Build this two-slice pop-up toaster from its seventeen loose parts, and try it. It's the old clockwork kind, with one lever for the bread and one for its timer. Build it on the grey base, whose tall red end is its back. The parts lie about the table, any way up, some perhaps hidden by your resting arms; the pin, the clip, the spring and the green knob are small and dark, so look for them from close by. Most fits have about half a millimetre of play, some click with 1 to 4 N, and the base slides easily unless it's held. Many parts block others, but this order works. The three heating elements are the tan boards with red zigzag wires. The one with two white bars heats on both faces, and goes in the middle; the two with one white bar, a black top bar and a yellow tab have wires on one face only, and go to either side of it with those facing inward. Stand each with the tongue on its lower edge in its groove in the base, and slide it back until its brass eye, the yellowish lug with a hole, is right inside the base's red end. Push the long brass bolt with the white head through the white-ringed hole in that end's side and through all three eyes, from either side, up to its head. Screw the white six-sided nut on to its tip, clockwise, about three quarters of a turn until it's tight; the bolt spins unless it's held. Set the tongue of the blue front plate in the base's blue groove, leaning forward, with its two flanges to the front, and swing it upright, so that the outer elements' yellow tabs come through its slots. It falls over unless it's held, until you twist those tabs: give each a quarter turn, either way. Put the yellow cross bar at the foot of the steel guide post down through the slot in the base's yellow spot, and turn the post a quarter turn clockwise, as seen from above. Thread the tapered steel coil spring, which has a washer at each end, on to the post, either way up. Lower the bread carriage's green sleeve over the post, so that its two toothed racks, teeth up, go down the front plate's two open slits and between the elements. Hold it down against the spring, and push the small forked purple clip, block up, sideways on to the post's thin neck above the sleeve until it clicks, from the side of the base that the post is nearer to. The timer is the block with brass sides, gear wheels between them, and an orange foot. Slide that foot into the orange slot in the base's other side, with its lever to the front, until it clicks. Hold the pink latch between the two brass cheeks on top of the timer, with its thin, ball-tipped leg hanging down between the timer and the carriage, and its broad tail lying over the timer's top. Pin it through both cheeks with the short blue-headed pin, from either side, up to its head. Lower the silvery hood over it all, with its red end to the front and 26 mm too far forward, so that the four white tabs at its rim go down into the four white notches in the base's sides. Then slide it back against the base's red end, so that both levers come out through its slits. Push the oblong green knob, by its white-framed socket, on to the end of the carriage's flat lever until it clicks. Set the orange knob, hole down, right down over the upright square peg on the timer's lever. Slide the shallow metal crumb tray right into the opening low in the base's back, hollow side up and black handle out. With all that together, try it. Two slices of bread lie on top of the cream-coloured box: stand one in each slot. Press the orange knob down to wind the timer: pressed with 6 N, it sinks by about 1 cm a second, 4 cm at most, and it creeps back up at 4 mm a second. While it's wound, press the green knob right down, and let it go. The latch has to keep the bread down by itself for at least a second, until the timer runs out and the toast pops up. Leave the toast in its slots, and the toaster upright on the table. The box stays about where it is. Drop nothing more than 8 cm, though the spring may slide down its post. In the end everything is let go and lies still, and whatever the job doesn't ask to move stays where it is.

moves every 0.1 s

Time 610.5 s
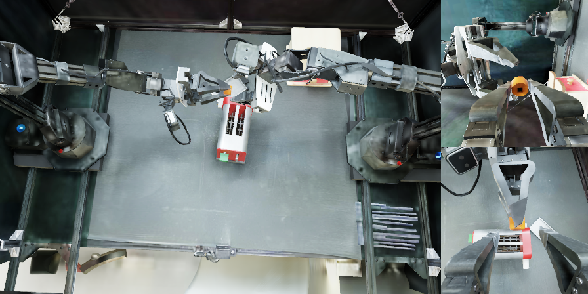C575 R501690337431572510514500599052 L501690336599497485504600501021

R498495498
R495498498
R493502499
R491503499
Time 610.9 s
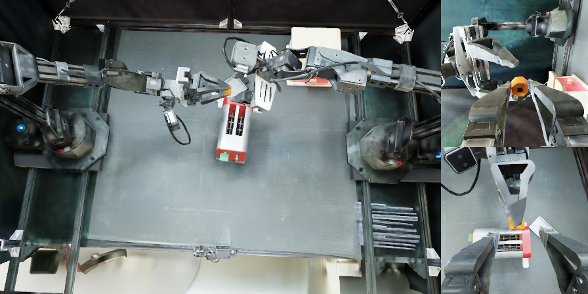C575 R501690338432573510514500599052 L501690336599497485504600501021

R491503499
R491503498
R492501498
R492501498
